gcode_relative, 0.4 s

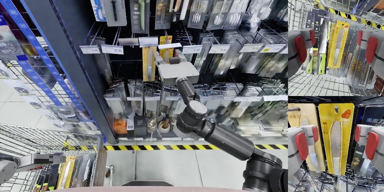R 719 -106 1038, 98 10 -19, 10 -99 -1, 94. L 281 546 622, 24 6 -97, 25 -97 0, 106. Base. Camera 80 1 1461, 64 2 -77, 1 -100 -2

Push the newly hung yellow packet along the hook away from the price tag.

T1 G91 G1 X-32.0 Y-1.2 Z11.9 A0.1 B-5.8 C-1.5 S57.4
T2 G91 G1 X0.0 Y0.0 Z0.0 A0.0 B0.0 C0.0 S105.8
